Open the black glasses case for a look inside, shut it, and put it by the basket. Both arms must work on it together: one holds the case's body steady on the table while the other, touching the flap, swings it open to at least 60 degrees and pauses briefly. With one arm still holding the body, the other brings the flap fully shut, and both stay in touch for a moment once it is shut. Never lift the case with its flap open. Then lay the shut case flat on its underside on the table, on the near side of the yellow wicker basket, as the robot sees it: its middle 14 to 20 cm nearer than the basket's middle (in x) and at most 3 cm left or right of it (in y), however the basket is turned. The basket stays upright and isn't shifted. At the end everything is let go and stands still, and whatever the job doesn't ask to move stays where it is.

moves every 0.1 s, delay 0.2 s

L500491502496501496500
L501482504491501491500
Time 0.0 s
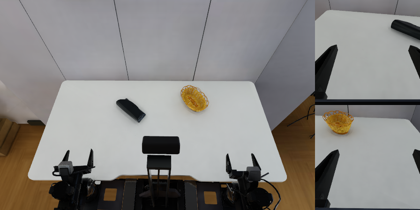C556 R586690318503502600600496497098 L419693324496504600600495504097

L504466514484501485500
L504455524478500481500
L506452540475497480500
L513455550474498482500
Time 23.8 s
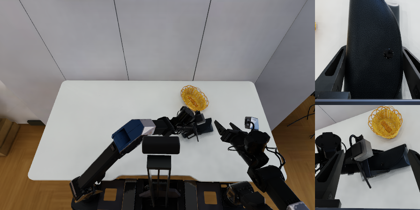C556 R568668344473532591588546511084 L554719364571564530526515405068

L502498501
L502499500
hold
hold
hold
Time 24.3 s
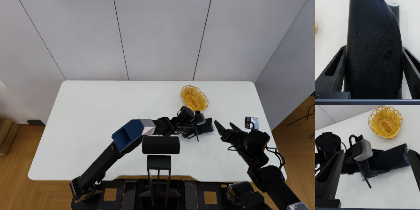C556 R568668344473532591588546511084 L555718364571563530526516405068

hold
L500504500
L500508500
L499511500
L499512500
L500506500500499500523
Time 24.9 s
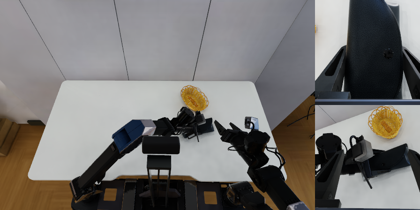C556 R568668344473532591588546511084 L555719364572563530526516405068

L500501500500499500523
L500498500500500500519
hold
L499491500
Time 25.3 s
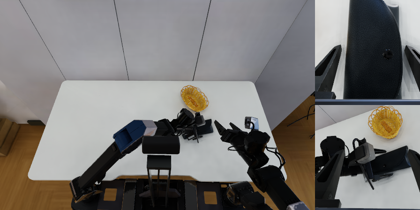C556 R568668344473532591588546511084 L555722364572563530526516405088

L499483500
L497465499
L495452498
L483452492
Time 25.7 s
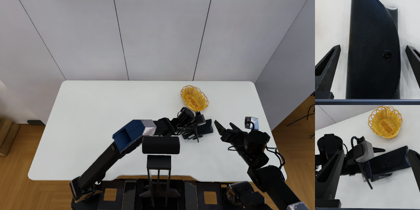C556 R568668344473532591588546511084 L555718364571564530526516405089

L473458485
L472474485
L478483489
L488493494
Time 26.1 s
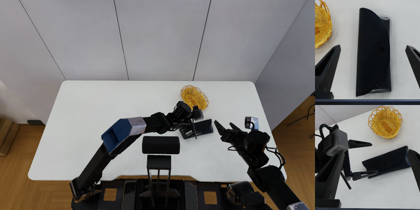C556 R568668344473532591588546511084 L548702361572562530526516405089

L494499498
L498501500
L498502501
L498502501
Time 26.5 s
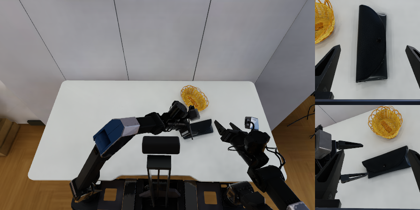C556 R568668344473532591588546511084 L544698358572562530526516405089

L498502500
hold
hold
hold
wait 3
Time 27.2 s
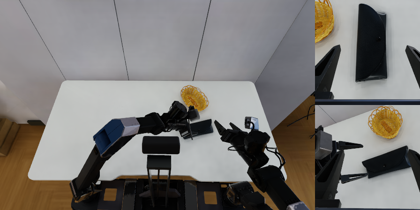C556 R568668344473532591588546511084 L544699358572563530526516405089

hold
hold
hold
hold
